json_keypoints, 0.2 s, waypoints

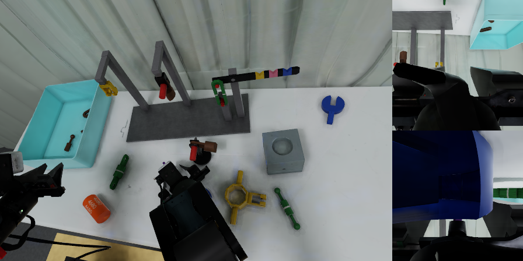R 377 110 23, 61 69 -39, -75 66 0, 57. L 289 321 245, 88 13 -46, -15 99 0, 44. Camera 165 -189 705, 45 32 -84, 20 -95 -26
{"right": {"points": [303.4, 27.5, 69.8, 405.7, 84.6, 23.3, 347.8, 135.8, 23.1]}, "left": {"points": [184.2, 305.5, 300.4, 284.5, 353.0, 244.7, 294.0, 289.5, 244.6]}}

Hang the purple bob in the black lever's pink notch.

{"right": {"points": [303.7, 29.7, 69.4, 404.9, 87.4, 22.9, 350.7, 136.2, 22.8]}, "left": {"points": [184.2, 305.4, 300.3, 284.5, 353.5, 244.6, 294.2, 288.7, 244.6]}}
